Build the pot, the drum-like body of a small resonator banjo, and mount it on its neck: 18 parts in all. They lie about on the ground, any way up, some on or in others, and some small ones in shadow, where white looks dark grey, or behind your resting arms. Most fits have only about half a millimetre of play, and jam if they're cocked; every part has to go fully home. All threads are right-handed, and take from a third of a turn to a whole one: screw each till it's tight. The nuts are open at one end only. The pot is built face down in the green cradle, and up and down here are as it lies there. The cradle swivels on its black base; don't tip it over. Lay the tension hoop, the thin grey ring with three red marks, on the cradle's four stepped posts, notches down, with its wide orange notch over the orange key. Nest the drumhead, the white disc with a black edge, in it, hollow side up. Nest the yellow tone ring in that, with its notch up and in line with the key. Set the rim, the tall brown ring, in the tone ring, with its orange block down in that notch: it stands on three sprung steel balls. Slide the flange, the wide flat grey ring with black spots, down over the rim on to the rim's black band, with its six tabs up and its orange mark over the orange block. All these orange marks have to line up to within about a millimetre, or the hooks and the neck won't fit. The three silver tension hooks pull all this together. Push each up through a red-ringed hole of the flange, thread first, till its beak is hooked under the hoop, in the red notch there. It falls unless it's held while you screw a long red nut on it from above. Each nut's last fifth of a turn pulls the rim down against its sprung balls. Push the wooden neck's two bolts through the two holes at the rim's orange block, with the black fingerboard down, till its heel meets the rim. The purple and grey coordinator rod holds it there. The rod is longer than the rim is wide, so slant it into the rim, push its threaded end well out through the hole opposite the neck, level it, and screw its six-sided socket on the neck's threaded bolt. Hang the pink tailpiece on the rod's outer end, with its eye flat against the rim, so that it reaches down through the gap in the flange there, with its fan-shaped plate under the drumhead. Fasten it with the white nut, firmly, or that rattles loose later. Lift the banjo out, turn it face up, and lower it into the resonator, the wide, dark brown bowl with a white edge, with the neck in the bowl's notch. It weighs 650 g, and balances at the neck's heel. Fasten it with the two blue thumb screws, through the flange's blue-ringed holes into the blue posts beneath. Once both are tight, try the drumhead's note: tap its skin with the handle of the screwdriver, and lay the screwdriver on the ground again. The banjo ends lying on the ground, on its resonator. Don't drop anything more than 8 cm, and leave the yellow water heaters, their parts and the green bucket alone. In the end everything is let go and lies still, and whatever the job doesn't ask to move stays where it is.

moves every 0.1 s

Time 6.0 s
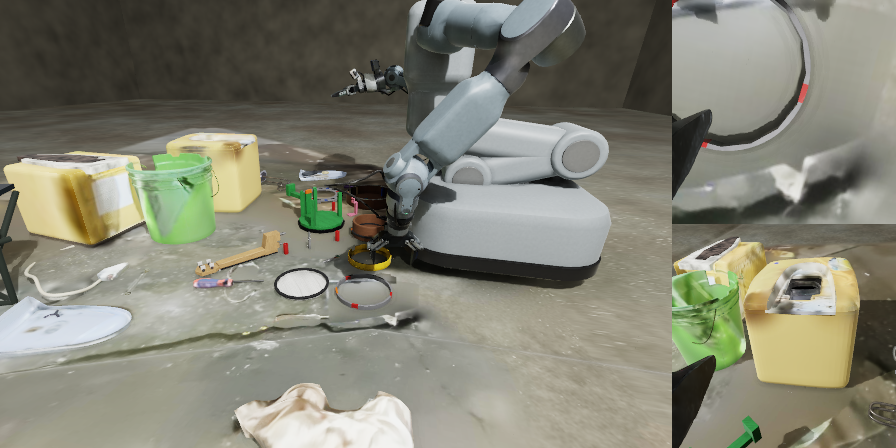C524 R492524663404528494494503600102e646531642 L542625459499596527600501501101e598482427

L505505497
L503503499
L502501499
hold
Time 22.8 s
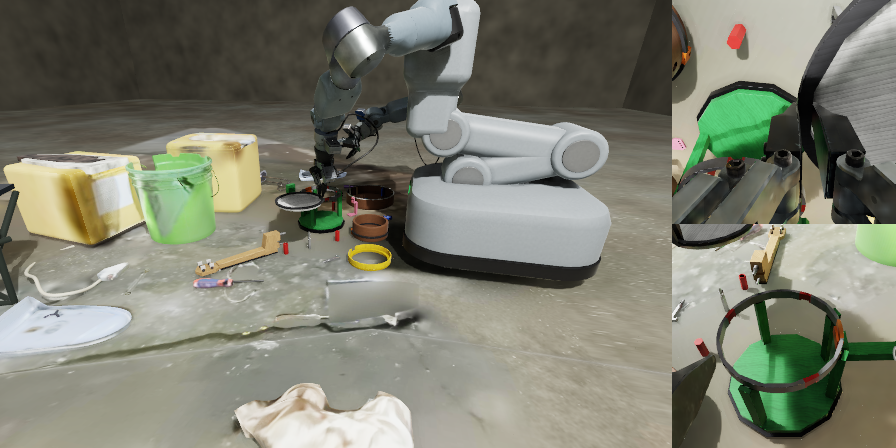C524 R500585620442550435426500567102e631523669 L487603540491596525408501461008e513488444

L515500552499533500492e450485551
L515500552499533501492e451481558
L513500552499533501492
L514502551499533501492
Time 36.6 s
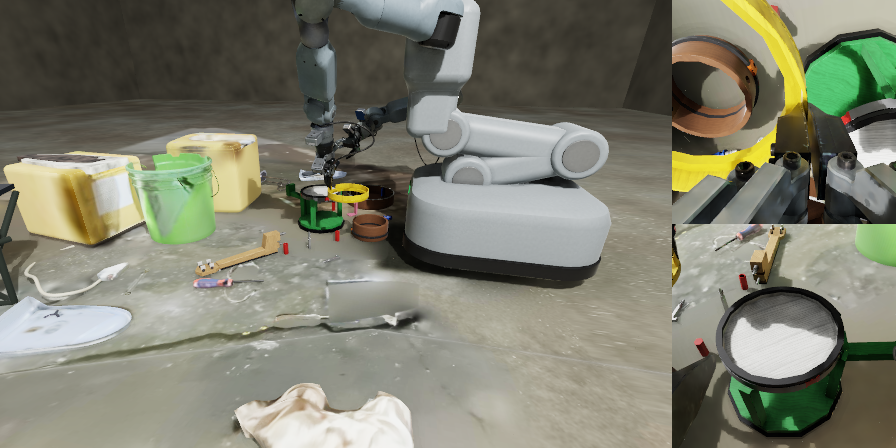C524 R500585620442550435426500567102e631523669 L495600556510597523407501537003e488459478

L485501526
L480499535
L486500522
L485500522
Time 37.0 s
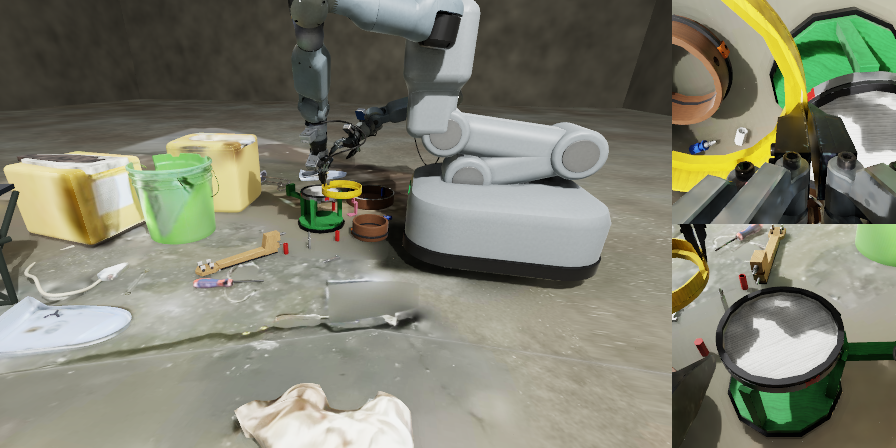C524 R500585620442550435426500567102e631523669 L489600566510597523407501538003e485461486

L485501527
L480499535
L485500522501500501497
L486501522
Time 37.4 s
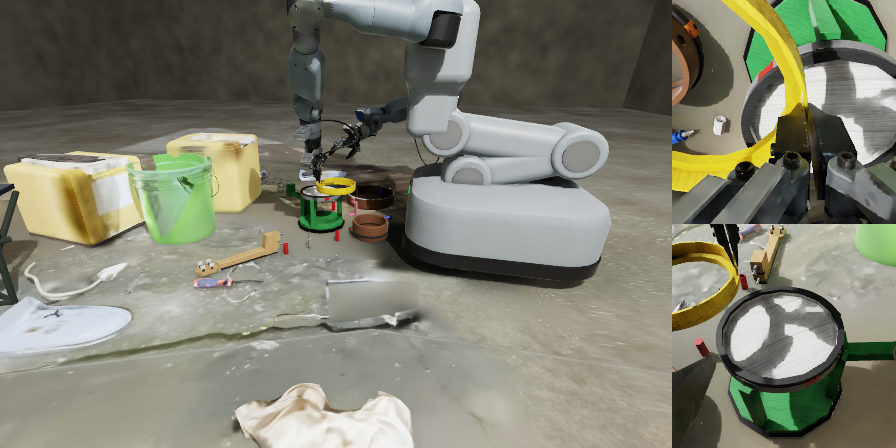C524 R500585620442550435426500567102e631523669 L483600576510597524407500538003e483463495

L485501527
L481499535
L484499522
L485500522
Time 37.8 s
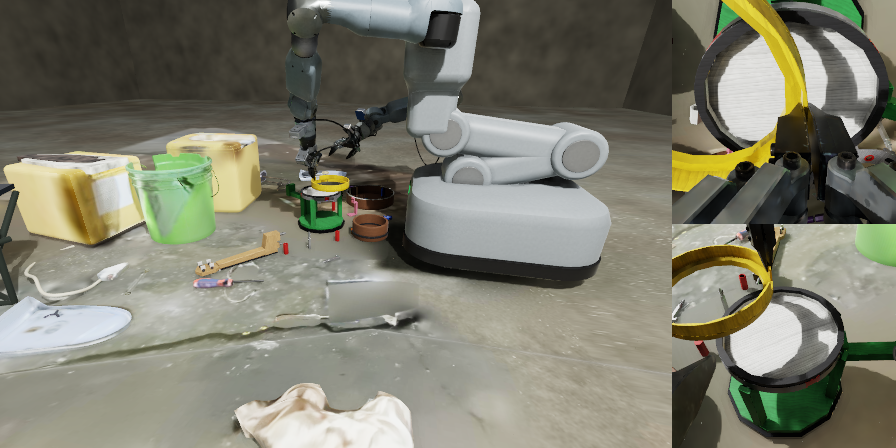C524 R500585620442550435426500567102e631523669 L478600585509597524408500538003e482464502

L484501527
L481500535
L485500523
L487503519500500500497e500516510
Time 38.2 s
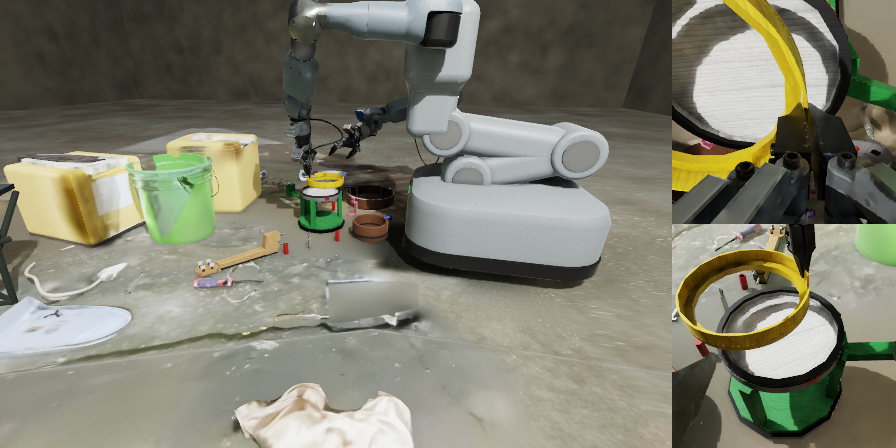C524 R500585620442550435426500567102e631523669 L472600595510597523408500538003e482468512

L488507518e500520510
L489507522
L490505517
L492503512
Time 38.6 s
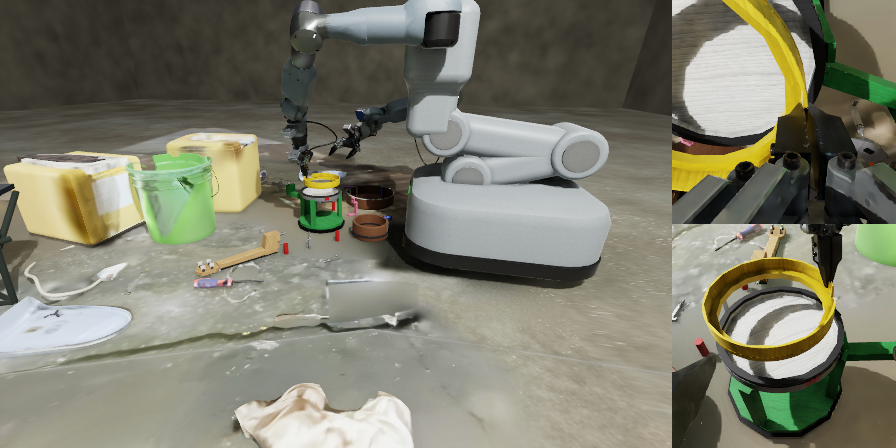C524 R500585620442550435426500567102e631523669 L468603602510597523408500538003e482474516

L495506506e501513500
L498508502e500515496
L501509500
L500508500
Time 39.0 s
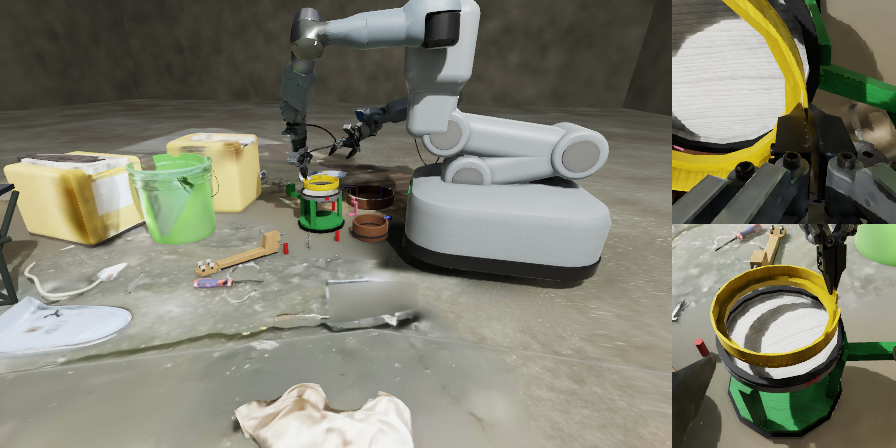C524 R500585620442550435426500567102e631523669 L468605603510597523408500538003e482478516

L498507500
L499508500
L499506500e501512496
L500504500e501510495
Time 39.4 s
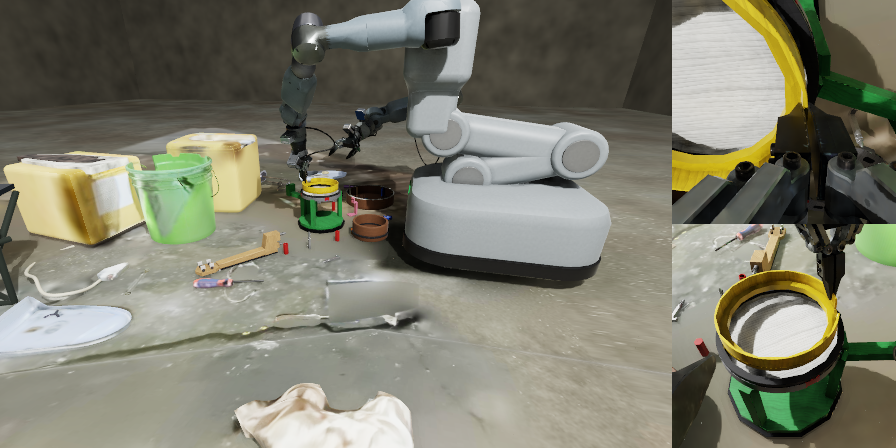C524 R500585620442550435426500567102e631523669 L467608603510597523408500539003e483480516

hold
hold
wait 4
L500502500
L500505500
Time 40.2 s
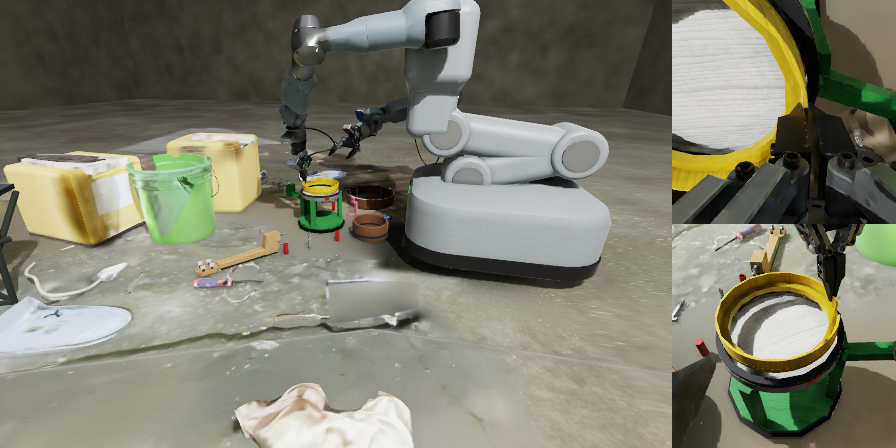C524 R500585620442550435426500567102e631523669 L467608603510597524408500538003e483482516

L500506500
L500507501
L500507501e502511498
L500506500e502511497
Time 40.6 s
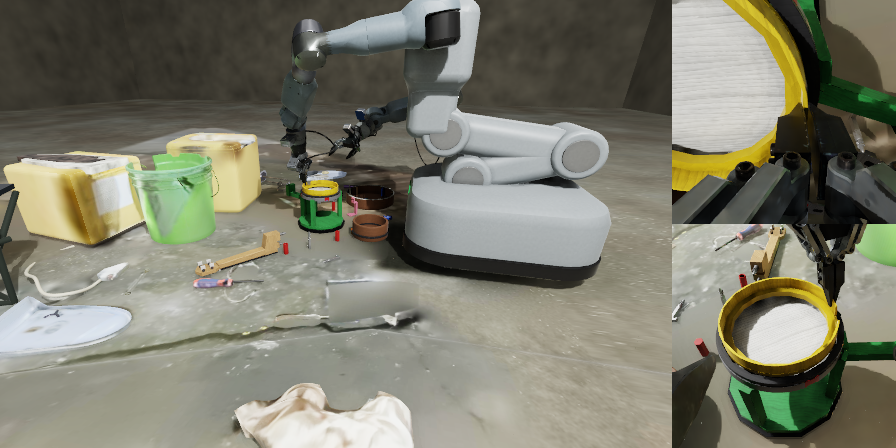C524 R500585620442550435426500567102e631523669 L467611603510597523408500539003e483484516

L501506500
L500505500
L500503501
hold
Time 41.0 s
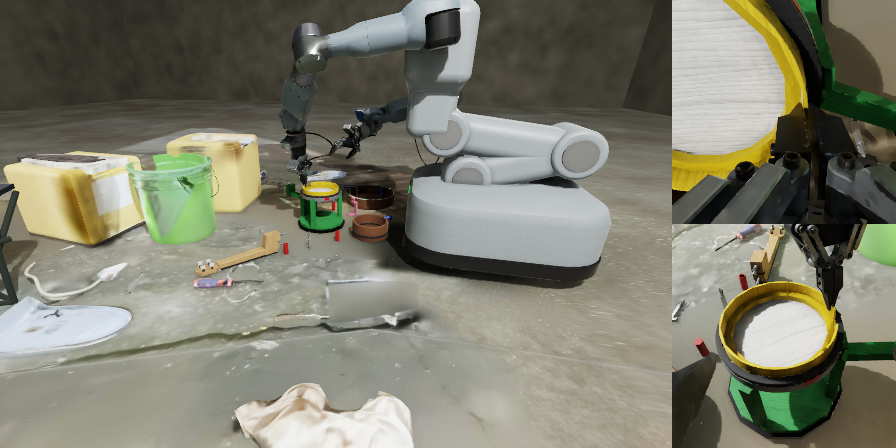C524 R500585620442550435426500567102e631523669 L467612603510597524407500538003e483486515

hold
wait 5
L500500500500499500514
L500500500500499500514
L501500500500500500511
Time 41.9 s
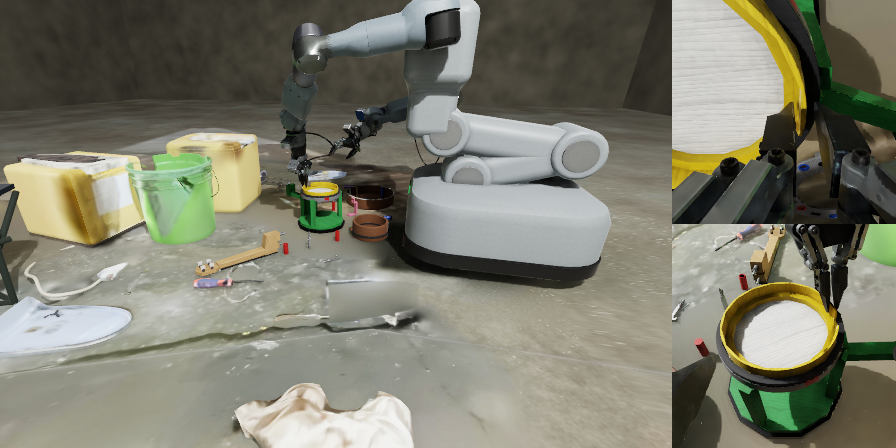C524 R500585620442550435426500567102e631523669 L467613603510597524407500538013e484486516

hold
hold
hold
hold
hold
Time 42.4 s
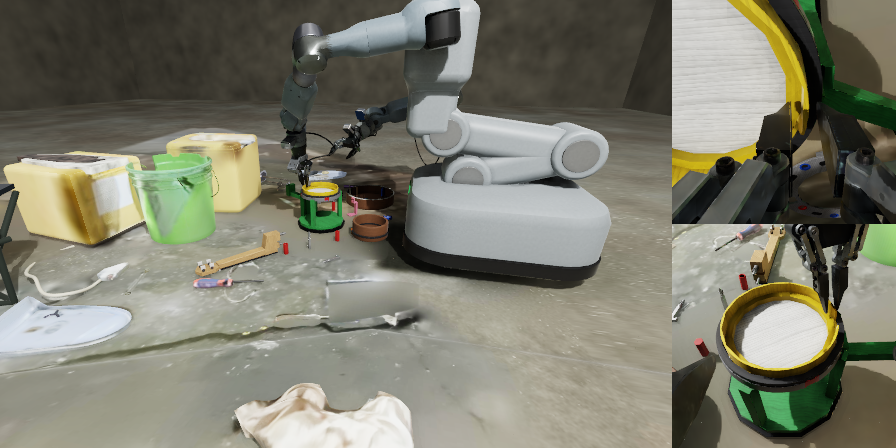C524 R500585620442550435426500567102e630523670 L467613603510597524407500538015e483486515

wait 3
R507507493504491501500 L498488496
R513515487508483502500 L497476494
R518521482512476502491 L495468494
R521524479514472503491 L497468495
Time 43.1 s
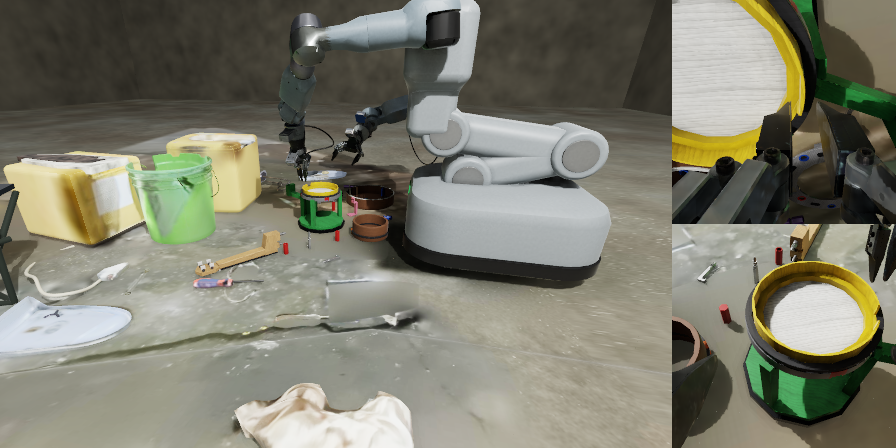C524 R506592615458557429411490544098e624523674 L466604600510597523407500538015e482481512

R521524478515470503488 L499481497
R521525477515471503493 L499492499
R520524477514471503491
R521523476514470503494
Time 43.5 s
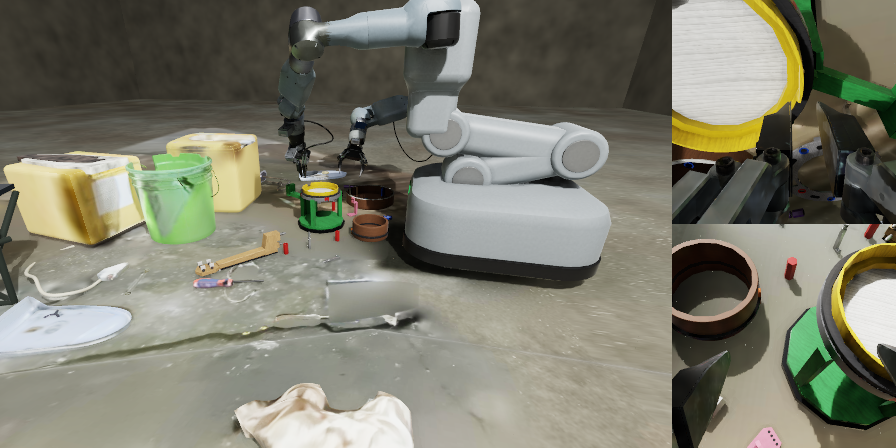C524 R515601608482570431402482507087e613524677 L466601600510597524408500538015e482478510

R520523476514470503491
R521522475513470503494
R521523475513470503491
R521523475514470503494
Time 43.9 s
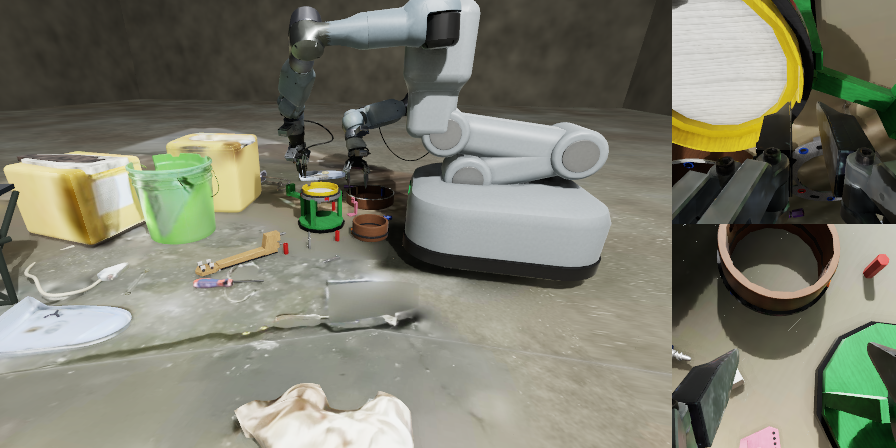C524 R525613599509585447412482456076e599532673 L466600600510597524408500538015e482478510

R521522474514470503491e461509494
R521522474513470503494e458507494
R522523477514470503491
R524524475514470503494
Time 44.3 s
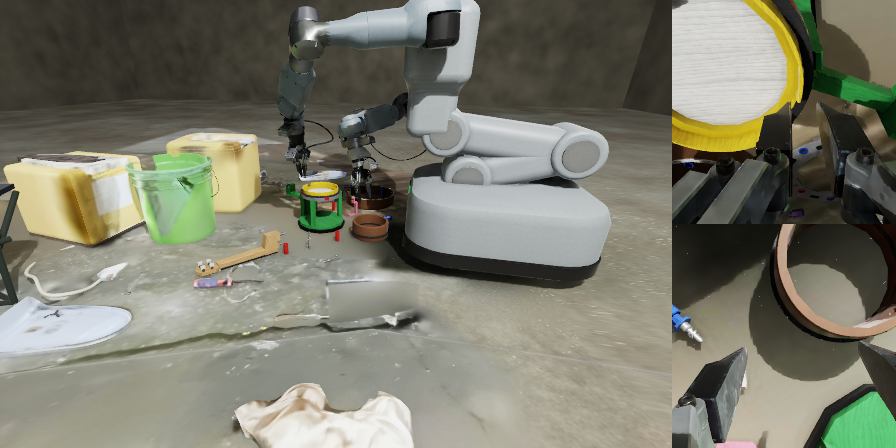C524 R532622591520593469435489425068e586536669 L466600600510597524407500538015e482478510

R522521478512473502492e461509482
R519518481511477501495e460504486
R508511494507487501500
R504504497502496500500
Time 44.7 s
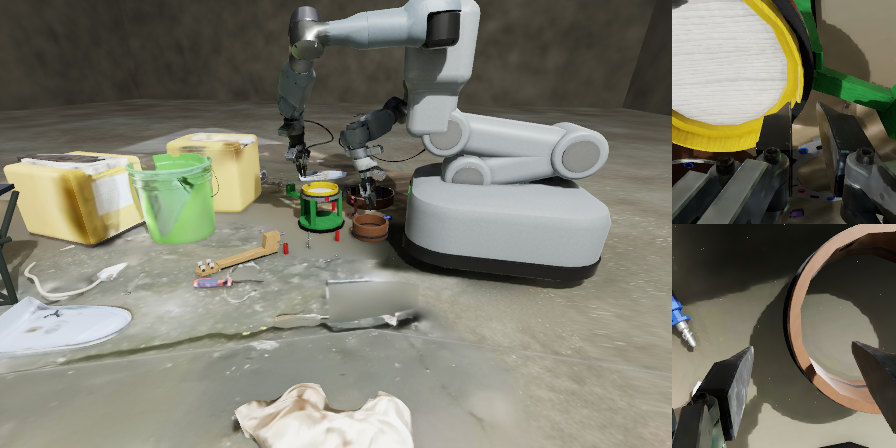C524 R539628583524596489461500408061e573539662 L466600600510597524407500538015e482478510

R499501503
hold
hold
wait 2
R504511500500500500471
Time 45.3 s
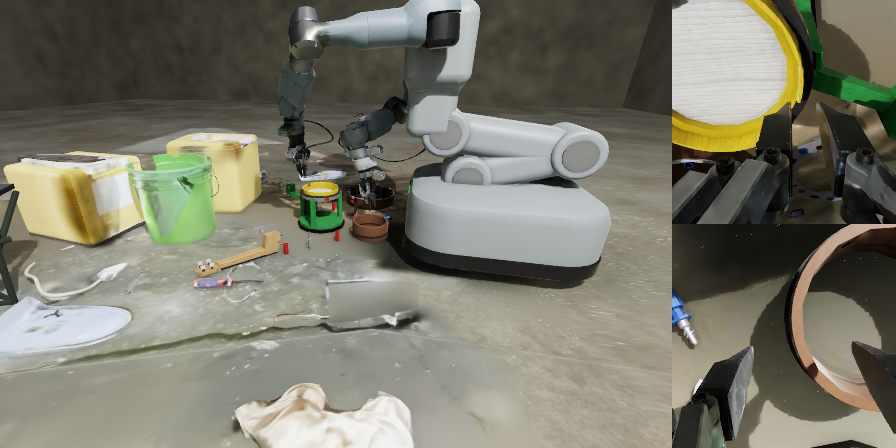C524 R539629584524597490460500408057e573539662 L466600600510597524407500538015e482478510

R508523498500499500471
R511526497500499499479e494498500
R510522496500500499494e490496502
R504517500
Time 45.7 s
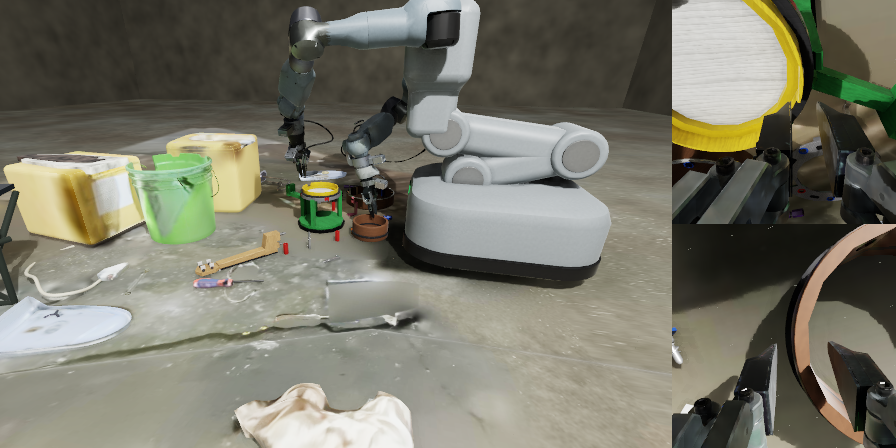C524 R542637583524596490461500408032e571539662 L466600600510597524407500538015e482478510

R504515500
R503509499500499500468
R503504498499499500468e496498502
R501500498499500500478e496497502
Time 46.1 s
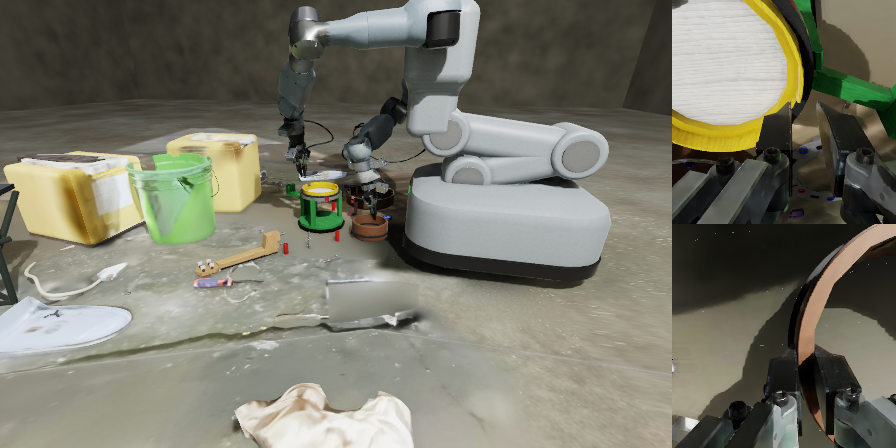C524 R542641583524597490461500408010e571539662 L466600600510597524407500538015e482478510

R500500500500500500491
R501500500500500500491
R501500500500500500491
R501494500
R501488500
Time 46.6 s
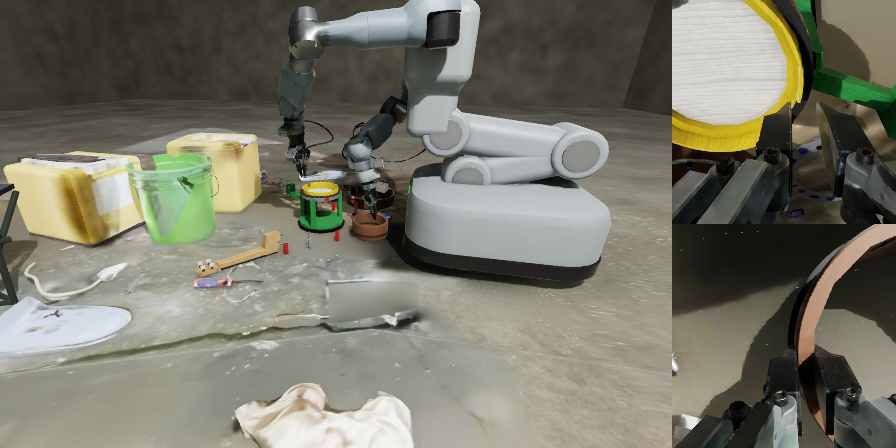C524 R543641583524597490461500408010e570539662 L466600600510597524407500538015e482478510

R500481499
R498478498e487488510
R498475498e484485512
R498474500
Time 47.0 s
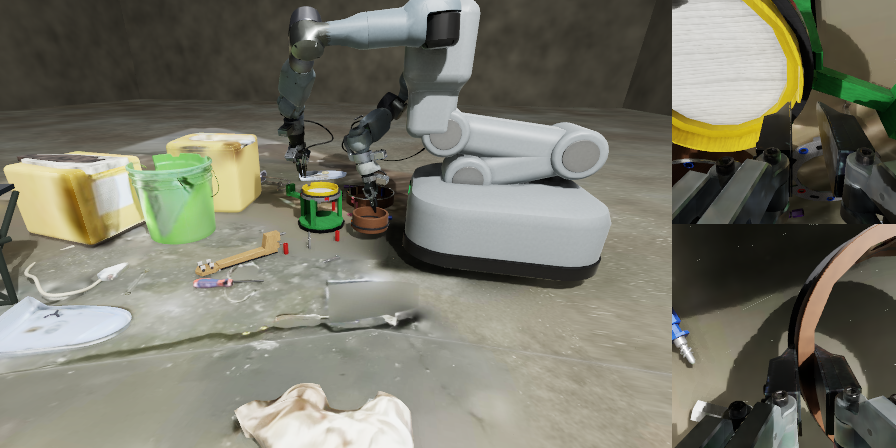C524 R543631583524596490460500408010e567535666 L466600600510597524407500538015e482478510

R500483499
R500493498e495496503
R499498499e496497501
hold
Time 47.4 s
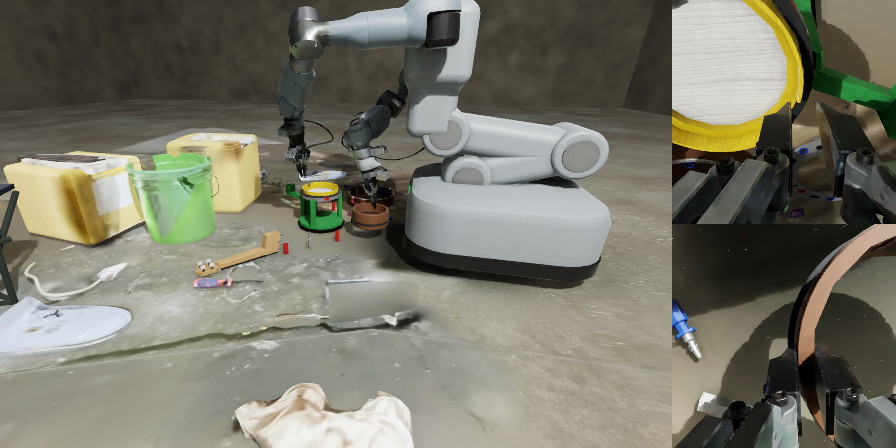C524 R542629583524597490461500408010e565533667 L466600600510597524407500538015e482478510

hold
hold
R496486501500504500491 L493498502501490497512
R492472503500508500491 L486496504502481494512
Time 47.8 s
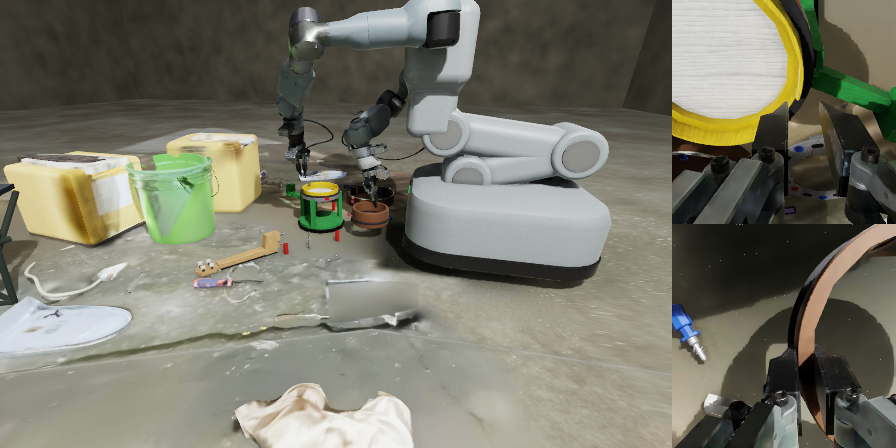C524 R542625583524596489457501410010e565531669 L465600600511596525405503530021e482479509

R484457506500512501491 L478495505502474493524
R481449506500514501491e487473521 L475494506502470492517
R479446507499515501491e483468522 L475493507503469492525
R477446509500514502491 L474494506503470492517e501507495
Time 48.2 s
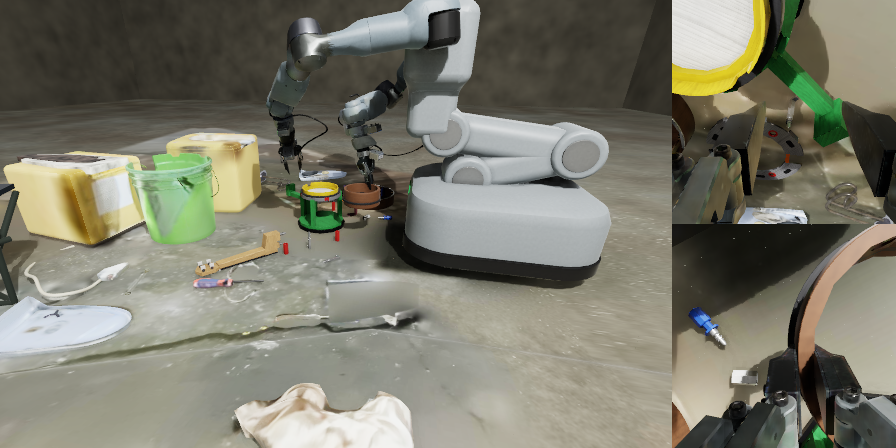C524 R536606586522596485439501420010e562523676 L456597602510594533402515488048e483485504

R475449511501515501491 L480493504503470491510e501503493
R471450510500515501491 L482492499502470492500
R459466516500516502491e489471514 L493490495503470490512
R451481521500517502491e487471513 L503490490503472489512e501495475
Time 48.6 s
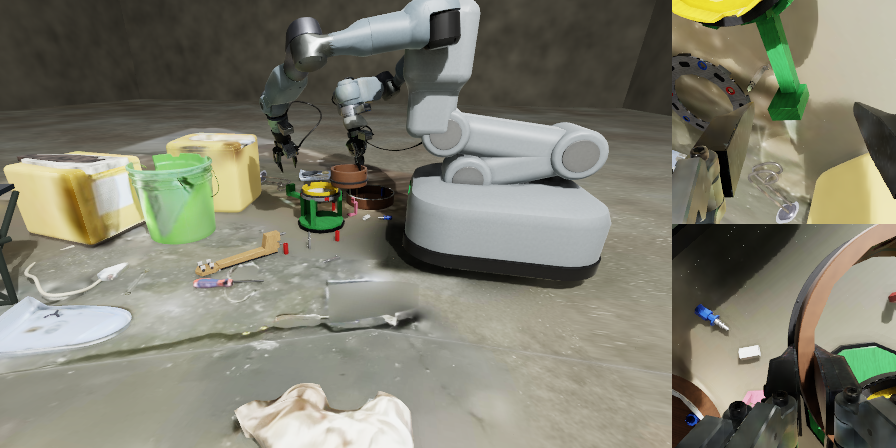C524 R527590589519596480425501433010e560515680 L451594602507591540417527452057e483485500

R445494528502517501491 L510487487503473488526
R447499528501516500491 L513486486503473488520
R450506524501515500491 L516486487504473487513
R455511521501513500491e486487500 L518486487504473487500e506490469
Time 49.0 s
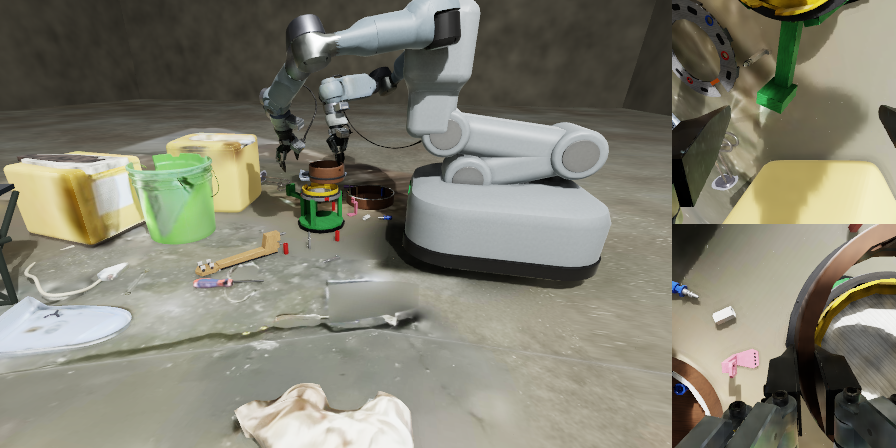C524 R504590600514596478412502453010e556510682 L455588596505587548454545423083e487485485

R475518511500507500491e488487501 L517486487504473486513e507488470
R490523508 L516487484503475486513
R502516501 L516487484504474485514
R501506499 L517486486505474484507
